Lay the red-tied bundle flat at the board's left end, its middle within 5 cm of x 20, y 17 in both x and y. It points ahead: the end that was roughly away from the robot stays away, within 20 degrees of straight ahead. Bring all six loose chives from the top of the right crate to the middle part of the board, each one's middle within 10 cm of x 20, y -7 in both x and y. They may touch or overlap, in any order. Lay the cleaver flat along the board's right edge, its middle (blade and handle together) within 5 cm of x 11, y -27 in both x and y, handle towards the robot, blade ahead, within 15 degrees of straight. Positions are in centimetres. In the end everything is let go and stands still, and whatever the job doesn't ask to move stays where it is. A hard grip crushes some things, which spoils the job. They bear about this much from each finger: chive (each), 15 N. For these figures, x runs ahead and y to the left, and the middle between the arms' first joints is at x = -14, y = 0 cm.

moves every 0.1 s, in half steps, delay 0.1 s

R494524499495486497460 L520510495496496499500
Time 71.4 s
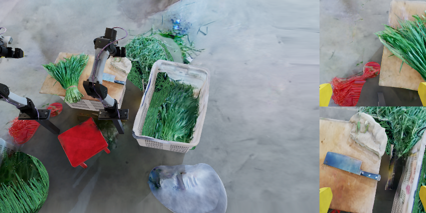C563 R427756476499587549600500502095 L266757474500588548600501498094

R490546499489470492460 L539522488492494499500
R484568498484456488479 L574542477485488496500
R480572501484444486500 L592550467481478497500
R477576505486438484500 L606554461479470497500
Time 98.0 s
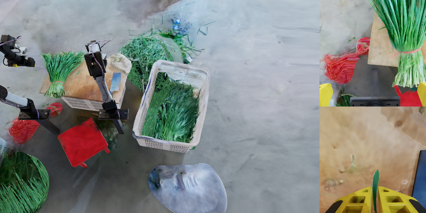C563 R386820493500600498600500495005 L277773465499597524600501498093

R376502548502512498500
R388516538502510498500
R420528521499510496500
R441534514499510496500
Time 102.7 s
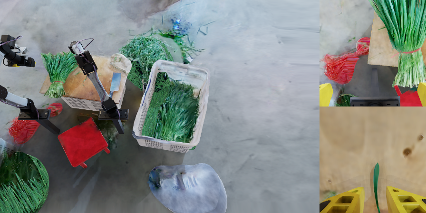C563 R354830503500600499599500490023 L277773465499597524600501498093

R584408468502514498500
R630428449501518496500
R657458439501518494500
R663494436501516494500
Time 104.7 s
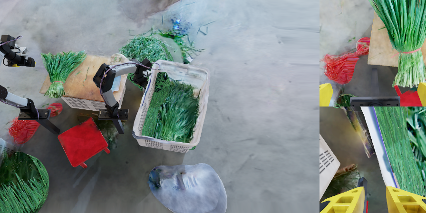C563 R469817452508600503583495445023 L277773465499597524600501498093

R635554426502496498500
R637552428505496493500
R637556426507498493500
R630564421507498493500
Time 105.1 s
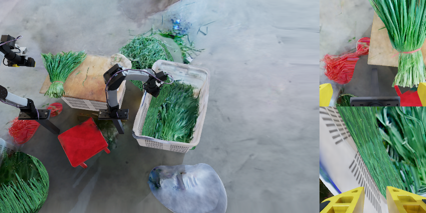C563 R490824437508600502579495440023 L277773465499597524600501498093

R626570419507498495500
R626574418505500495500
R625576416505500495500
R623576414505502495500
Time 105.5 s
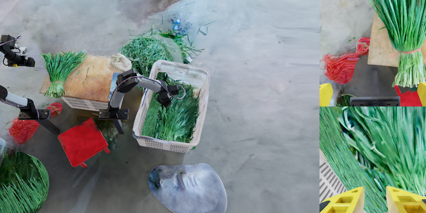C563 R511834421510599503575495434023 L277773465499597524600501498093

R619578412505502495500
R615580413505504495500
R611584414506504497500
R591596432506502499500
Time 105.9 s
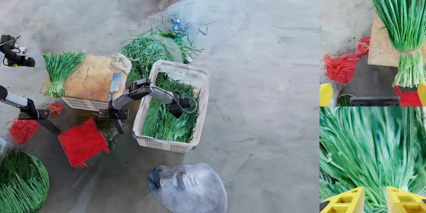C563 R532843405514599503570492430023 L277773465499597524600501498093

R572608449507502503500
R535612477505498507500
R516610496505496509500
R499596510505494509500
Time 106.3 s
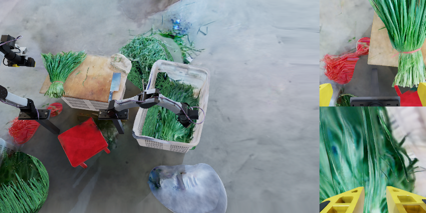C563 R546856394517598503567490426023 L277773465499597524600501498093

R500582512505494505500
R500570512505496503500
R500564512505496503500
R502558514504496501500
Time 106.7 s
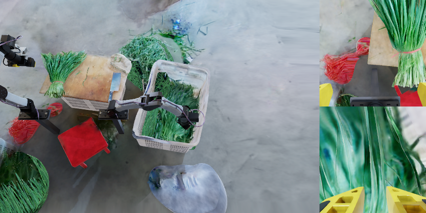C563 R546865394514599504568493427023 L277773465499597524600501498093

R500554514504496501500
R496550515504496501500
R496548515504496501500
R496542515504496501500
